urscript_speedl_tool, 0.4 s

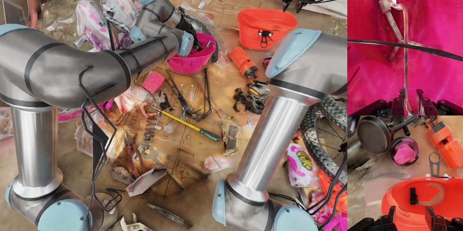R 486 547 722, 0 100 -1, -98 0 18, 50. L 95 643 617, 63 78 -2, 4 -1 100, 22. Camera 764, -3 92 39, 100 3 0

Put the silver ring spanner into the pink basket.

speedl(in_tool([0.000, 0.000, 0.000, 0.00, 0.00, 0.00]), a=5) # right
rq_move(109) # right
speedl(in_tool([-0.006, -0.001, -0.057, 0.00, 0.00, 0.00]), a=5) # left
rq_move(180) # left
